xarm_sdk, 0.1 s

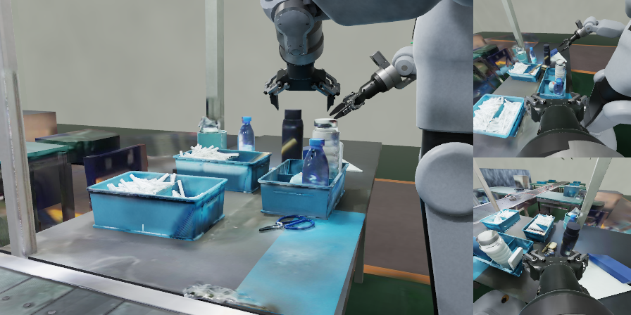R 351 -382 205, 76 26 -60, 33 -94 2, 102. L 299 148 274, 17 -75 -64, -98 -21 -1, 100. Camera 52 1022 352, 41 -89 -20, -91 -41 0
right.set_servo_cartesian([350.7, -381.8, 205.0, 178.4, -52.9, 20.8])
right.set_gripper_position(850)
left.set_servo_cartesian([298.6, 147.6, 273.9, -179.3, -50.2, -78.6])
left.set_gripper_position(838)

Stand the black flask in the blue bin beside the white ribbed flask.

right.set_servo_cartesian([378.5, -403.0, 221.9, 178.5, -52.0, 22.8])
left.set_servo_cartesian([298.9, 147.7, 273.9, -179.1, -50.2, -78.7])
left.set_gripper_position(834)
